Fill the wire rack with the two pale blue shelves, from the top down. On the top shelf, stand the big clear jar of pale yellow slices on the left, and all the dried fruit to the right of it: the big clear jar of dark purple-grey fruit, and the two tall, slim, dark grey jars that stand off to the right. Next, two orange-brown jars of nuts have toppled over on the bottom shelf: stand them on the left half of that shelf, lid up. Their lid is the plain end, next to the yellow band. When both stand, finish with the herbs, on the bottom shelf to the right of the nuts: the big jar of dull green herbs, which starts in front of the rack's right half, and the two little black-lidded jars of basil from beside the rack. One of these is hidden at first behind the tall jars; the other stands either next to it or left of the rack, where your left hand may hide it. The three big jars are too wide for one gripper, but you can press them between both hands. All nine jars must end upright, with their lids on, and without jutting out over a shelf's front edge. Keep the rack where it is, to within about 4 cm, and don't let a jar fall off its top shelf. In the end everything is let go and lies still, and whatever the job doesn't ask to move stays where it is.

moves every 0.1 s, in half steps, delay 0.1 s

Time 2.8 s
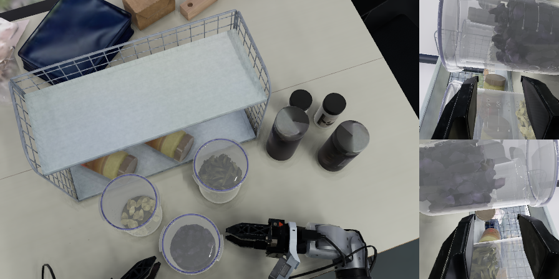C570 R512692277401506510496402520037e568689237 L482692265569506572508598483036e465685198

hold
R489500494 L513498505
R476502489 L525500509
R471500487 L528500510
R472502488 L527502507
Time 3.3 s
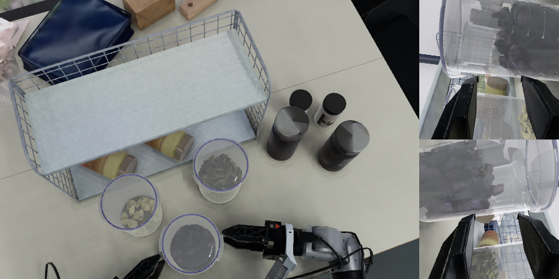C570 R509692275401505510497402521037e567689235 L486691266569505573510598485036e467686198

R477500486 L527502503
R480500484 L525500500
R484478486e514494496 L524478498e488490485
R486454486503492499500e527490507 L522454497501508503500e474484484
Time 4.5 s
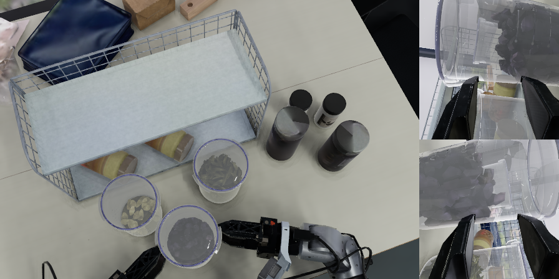C570 R507684277401508514495403524037e570688235 L486683269565508576510598481036e464684195

R488490479507490505500 L525490490506512500500
R486490478507490505500 L525490490506512500500
R488492481507490505500 L525490490506512500500
R488492479508490503500 L525490490506512500500
R488492479508490503500 L525490490506512500500
R488492479506490502500 L525490490506512500500
R488492481508490503500 L525490490506512500500
R489460483508488503500 L522456491506512500500
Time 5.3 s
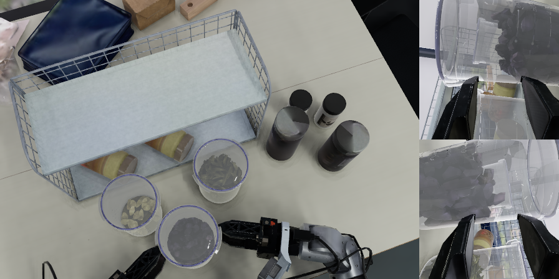C570 R507684277401508514495403524037e571688236 L486683269565508576510598481036e463683195

R490426486508488503500 L519424494506514500500
R489388490504488506500 L520386497509514499500
R489372494504490508500 L518370502508512496500
R487364502502494505500 L516364510508508496500
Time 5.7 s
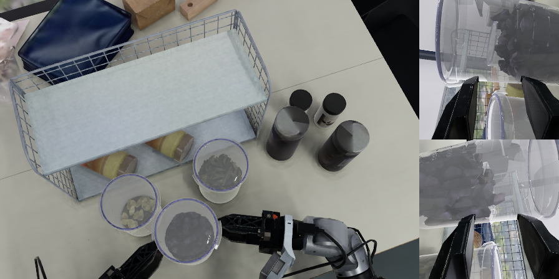C570 R506669278401508512495403523037e573685243 L485669271566508575509598481035e456679198

R486366510503498503500 L516364516507504498500
R484374528504510501500 L511372534504494501500
R482384545503518499500 L509382548501486504500
R478404569502528494500 L504402567498476506500
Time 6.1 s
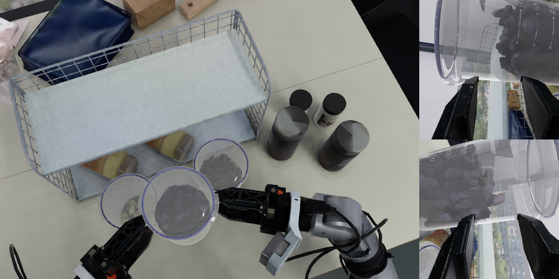C570 R504646286402507521498402521037e573677259 L483645279559506581511598484035e447670209

R474424586501534492500 L498424584495470507500
R468450601501534492500 L493450597495472507500
R465464611501530492500 L490464607497476508500
R462480612503520492500 L483482613498482506500
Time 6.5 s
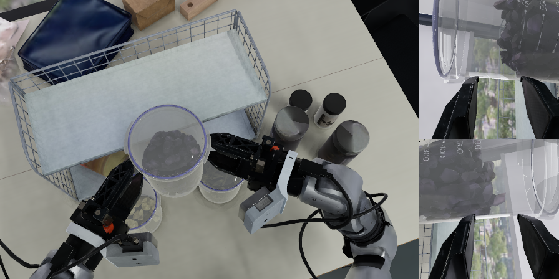C570 R501635304410512542498403523037e568666274 L480633296540511591511598483035e442658226

R461486611506514494500 L483488615500486506500
R462494607508508496500 L481496614502490507500
R462492607510508497500 L479494613504490508500
R467508588507504498500 L482508593506494508500
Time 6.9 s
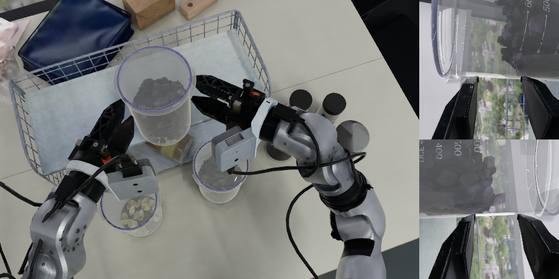C570 R496636325415516551497403525037e561659279 L475634317531515594512597481035e446654238

R471516570509502499500 L486518576506496508500
R479520535510498501500 L500522542508500507500
R485514514510498501500 L507514522509502505500
R488504498508496501500 L511502506507504505500
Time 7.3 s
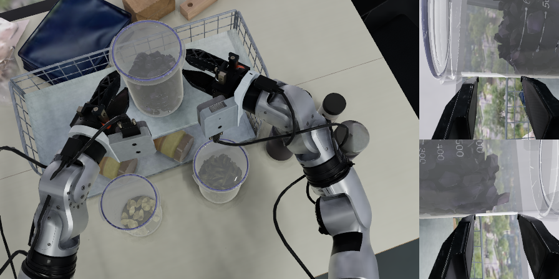C570 R493641335417516553497403524037e557657281 L472640326527515595511598482035e450653243

R491496497506496500500 L512494502505504504500
R501490503506496500500 L500490500505504504500
R511490510504496499500 L485490499506504502500
R517488512 L480488495504504501500
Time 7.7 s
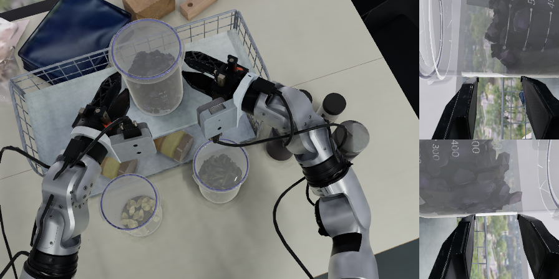C570 R493645335416516551495403523037e557658281 L472643327529515595509598482035e450654243

R523480514 L475482493
R519474511507502505500 L479474495506498500500
R513470507507502505500 L486476497506498500500
R507470505507502505500 L492476499506498500500
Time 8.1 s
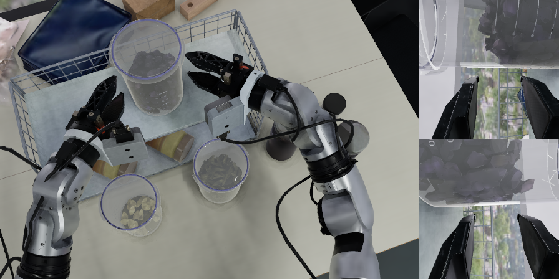C570 R495646336415517550494403523037e557657281 L470644326530516594508598481035e449654242

R507472505507504505500 L491476501506498500500
R507472505507502505500 L489476500506498500500
R507472505507502505500 L489476500506498500500
R505480504 L494480500
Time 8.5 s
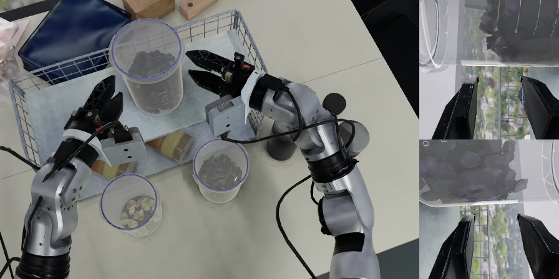C570 R496644337415516551495403522037e558657281 L469642326530515594509598482035e449654242

R503488503 L496486501
R501494503 L497494501
R499496502
hold
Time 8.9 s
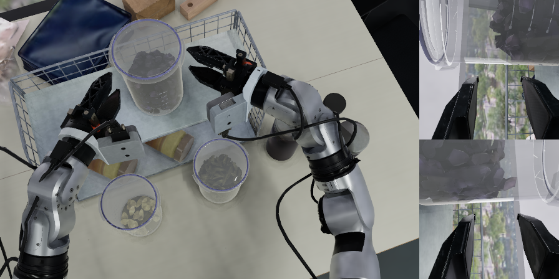C570 R496642337415514551496402521037e557656281 L469641326530513595509598483035e449654242

hold
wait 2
R513496471 L511496470
R525494441 L521494440
R526498408 L520504407500502500500
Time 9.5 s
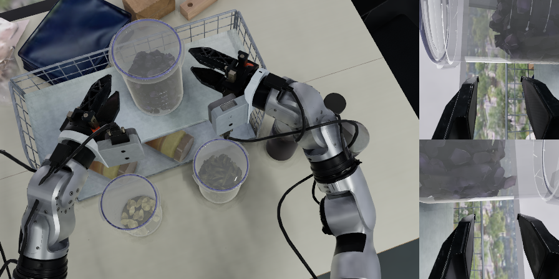C570 R498643333416516552495402521037e560659279 L469641322528514595508598483035e447655238

R518502390 L519514392499508497500
R492532385499500502500 L485544399499514496500
R472562388 L458572415499518496500
R466586392496500505500 L442580431504520495500
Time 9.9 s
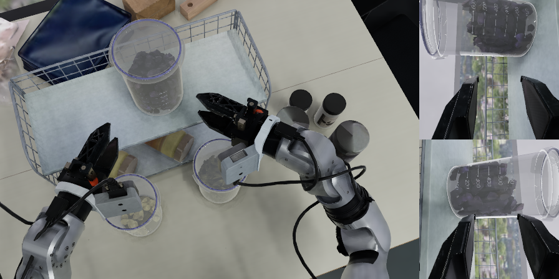C570 R498649314415516551496403522037e567670271 L465651305533517593508598480035e442661223

R472596394493498508500 L440576441508518494500
R481600404490498509500e521562416 L440580443510516491500
R483600411492496510500e525548411 L436590441510514491500
R475610434498496506500 L449606440506516494500
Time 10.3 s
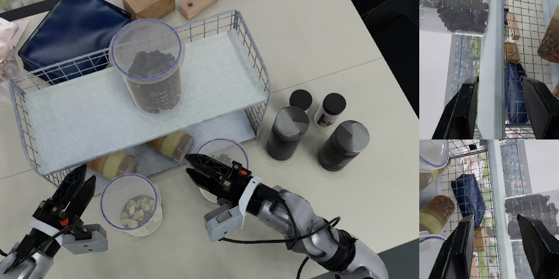C570 R495667298415515550500404529037e569681258 L454665295542510590510598484035e443665213

R462616451506498502500 L461622437504518495500
R459612473510500495500 L493620447498520499500
R459610479511500493500 L522618455490520503500
R467584484509500493500 L529590466490516505500
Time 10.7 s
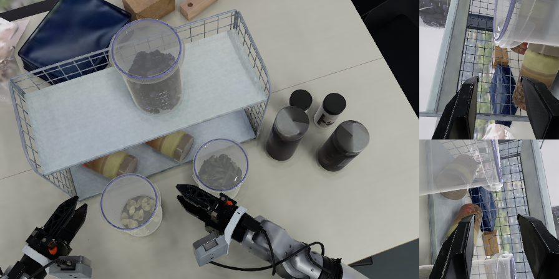C570 R489685294415511552501403523037e568686249 L451684287551507586510599486035e445669215

R476566483505500493500 L523566476492510506500
R486536485 L512536485495506502500
R493520485 L507518492
R496508486 L505512493
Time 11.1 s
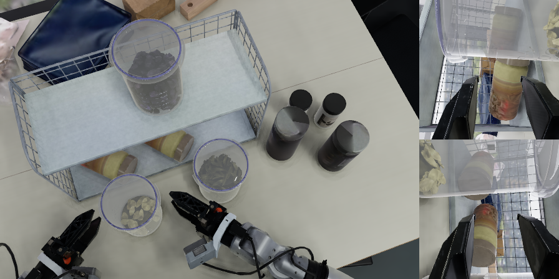C570 R487693293416513553498402520037e566687248 L454691285555510583506598484035e446671216

R496506486 L505510493
R496506486 L505508493
R496506486 L504508495
R498506489 L504508495
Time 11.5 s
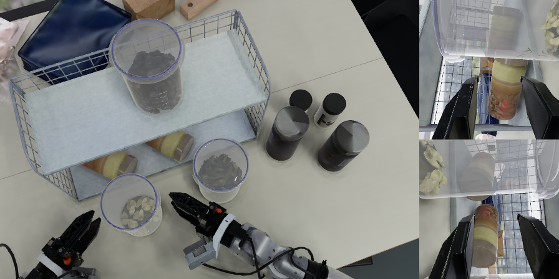C570 R487693293416513553498402520037e566687248 L454691284555511583506598483035e447671216

R496502492 L503504497
R498498495 L501504498
hold
hold
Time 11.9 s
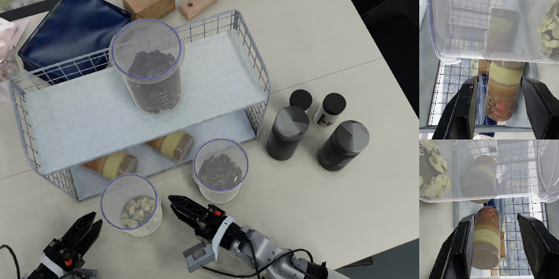C570 R486693292415513552498402520037e566687248 L454692284555511583507598482035e447672216

hold
hold
R488502498 L512500502
R476502496 L525500507
R470502494 L531492509
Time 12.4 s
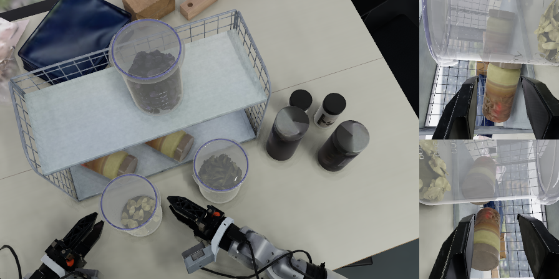C570 R485693291415513552498402521037e565688247 L456693284555512582507598481035e447672216

R475502493 L525486509
R478500490 L523486502
R481498487 L522486499
R484476484 L519464494504498499500
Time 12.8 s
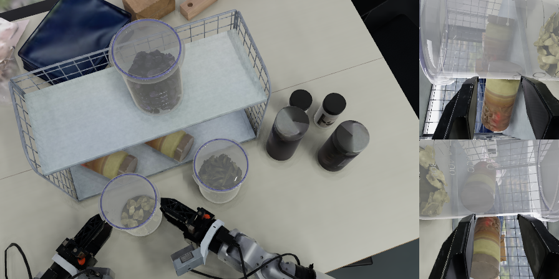C570 R481693291417513554498402521037e561689248 L459693284553513584507598481035e449675211

R485450482502492501500 L517440493504498499500
R484440479501490503500 L517428495507500498500
R486442480503488503500 L516432497507502498500
R488466481501490503500 L517458495507504498500
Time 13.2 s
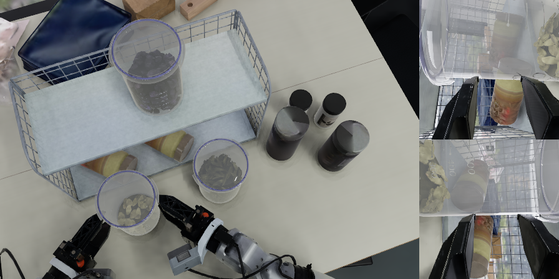C570 R481686291418515555497402522037e560689248 L459686283549514586507598480035e449674206

R486480480503490503500 L516472497507506498500
R487490483502492501500 L516484497505508498500
R487492483502492501500 L516488497504508499500
R485492482501490503500 L516488497504508499500
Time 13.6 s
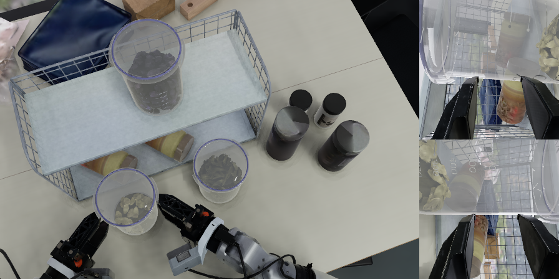C570 R481685290418515555497402522037e560689249 L459683283548513587508598481035e449674205

R484492484503490503500 L517490495504508499500
R486492485503492503500 L516490497504508499500
R486492485502492501500 L516492497504508499500
R488494485502492501500 L517492495504508499500
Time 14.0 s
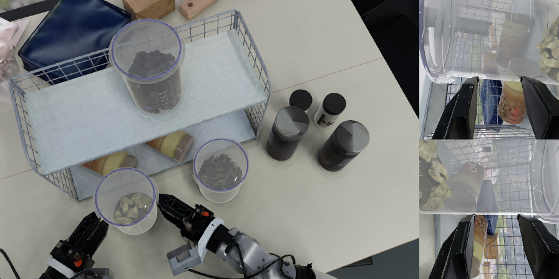C570 R481685291417514555498402521037e560689249 L459683284548513587508598481035e449674205

R486494485502492501500 L517492495503508499500
R487494483502492501500 L517492495504508501500
R487494483502492501500 L517492495504508499500
R489494483501492503500 L517492495504508501500
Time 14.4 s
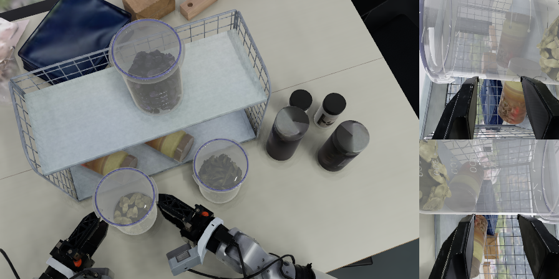C570 R481685291418514555497402521037e560689249 L459683284548513587508598481035e449674205

R486494485501490503500 L517494495504508501500
R486494485501490503500 L517494495504508501500
R487496483502490501500 L517494495502508501500
R489496483502492501500 L517494495502508501500
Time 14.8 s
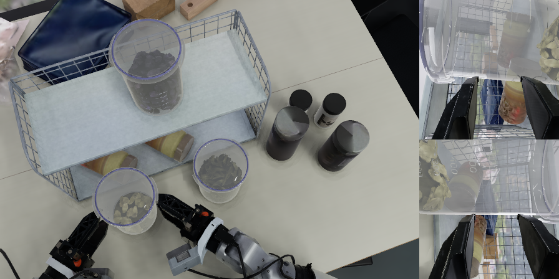C570 R481684291417513555498402521037e560689249 L459683284548512587508598482035e449674205

R488496485502492501500 L517494495502508501500
R487466483502490501500 L517464493503504499500
R486438478500488500500 L517436489502500501500
R487400476501488503500 L516398484504496499500
